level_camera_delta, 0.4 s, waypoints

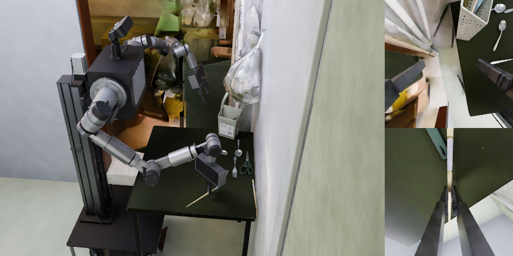R 78 1268 1331, -1 100 3, 64 3 -77, 5. L 75 1128 1973, 34 94 -8, -27 1 -96, 91. Camera 1322, 0 56 83, 100 0 0

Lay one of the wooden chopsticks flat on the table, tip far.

R479496486499429500495 L500501499500500499501
